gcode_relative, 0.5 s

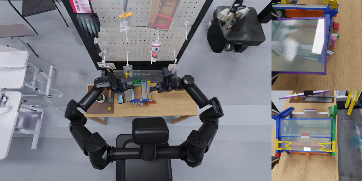R 417 -105 266, -2 50 -87, 4 -87 -50, 75. L 453 97 210, 10 -46 -88, -14 87 -47, 92. Camera 63 48 1354, 32 -1 -95, -3 -100 0

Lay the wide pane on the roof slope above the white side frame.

T1 G91 G1 X0.0 Y0.0 Z0.0 A0.0 B0.0 C0.0 S76.1
T2 G91 G1 X9.6 Y-26.5 Z-8.6 A-1.4 B-1.8 C-6.0 S51.6
